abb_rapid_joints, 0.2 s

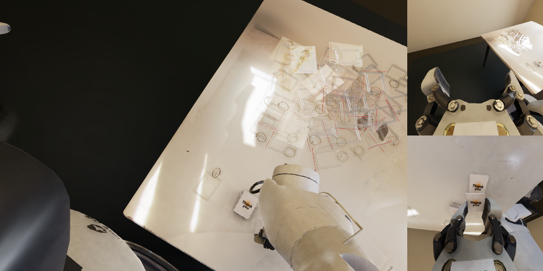R joints -127 79 102 -116 160 34 -8, 342 -201 41, -1 0 -100, -93 -38 1, 32. L joints 101 -57 -153 -121 2 -30 -80, 354 458 309, 90 -34 -28, -35 -94 2, 126. Camera 115 -188 962, 33 23 -92, 57 -82 0
T_ROB_R: MoveAbsJ [-126.9,79.0,102.0,-116.2,160.4,34.1,-7.9], vmax, fine, tool0;
T_ROB_R: g_MoveTo 32.3;
T_ROB_L: MoveAbsJ [101.3,-56.7,-152.9,-120.6,2.3,-29.8,-80.4], vmax, fine, tool0;
T_ROB_L: g_MoveTo 126.2;

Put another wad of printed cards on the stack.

T_ROB_R: MoveAbsJ [-127.3,76.7,103.5,-116.2,146.4,36.1,-2.7], vmax, fine, tool0;
T_ROB_R: g_MoveTo 20.0;
